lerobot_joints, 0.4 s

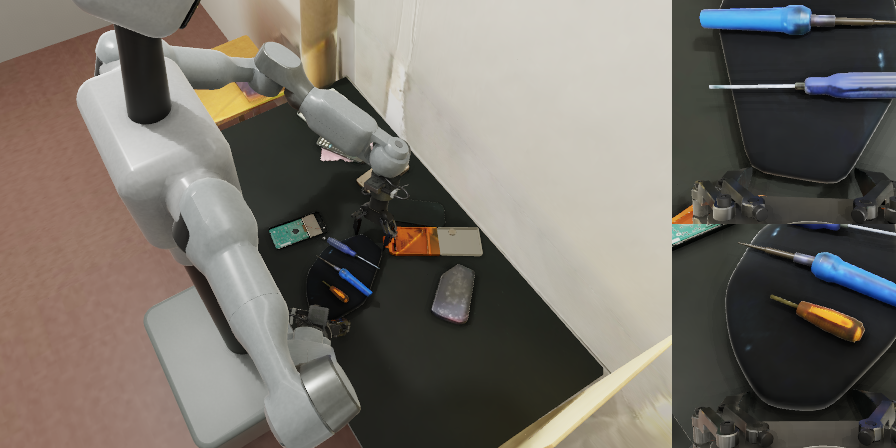R joints -1 -4 -108 119 41 7 8, 185 -265 9, 38 44 -81, 75 -66 0, 89. L joints -3 -89 67 -56 4 -14 68, 401 -141 16, -29 -22 -93, -40 91 -9, 89. Camera -59 -719 1286, 27 45 -85, 86 -52 0
{"right_j1.pos": -0.6, "right_j2.pos": -4.3, "right_j3.pos": -107.8, "right_j4.pos": 119.1, "right_j5.pos": 40.6, "right_j6.pos": 6.7, "right_j7.pos": 7.7, "right_grip.pos": 99, "left_j1.pos": -3.2, "left_j2.pos": -89.3, "left_j3.pos": 67.4, "left_j4.pos": -56.0, "left_j5.pos": 4.2, "left_j6.pos": -13.9, "left_j7.pos": 67.6, "left_grip.pos": 100}

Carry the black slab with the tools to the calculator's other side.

{"right_j1.pos": 0.0, "right_j2.pos": -3.3, "right_j3.pos": -107.4, "right_j4.pos": 119.7, "right_j5.pos": 41.5, "right_j6.pos": 5.5, "right_j7.pos": 8.2, "right_grip.pos": 100, "left_j1.pos": -2.8, "left_j2.pos": -89.1, "left_j3.pos": 67.6, "left_j4.pos": -57.9, "left_j5.pos": 4.5, "left_j6.pos": -12.4, "left_j7.pos": 67.3, "left_grip.pos": 100}
